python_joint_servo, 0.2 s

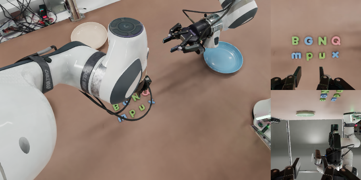R joints 24 16 -21 -143 96 85 22, 414 -225 225, -1 100 0, -100 -1 1, 46. L joints -64 21 4 -110 -5 131 -56, 313 -13 151, 0 -1 -100, 0 -100 1, 36. Camera 89 106 759, 37 -21 -91, -48 -88 1
right.servo_j([0.424, 0.284, -0.370, -2.490, 1.680, 1.491, 0.388])
right.gripper.move(0.046)
left.servo_j([-1.118, 0.371, 0.074, -1.914, -0.094, 2.291, -0.977])
left.gripper.move(0.036)

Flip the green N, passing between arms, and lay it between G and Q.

right.gripper.move(0.047)
left.servo_j([-1.128, 0.333, 0.078, -1.962, -0.085, 2.287, -1.000])
left.gripper.move(0.037)
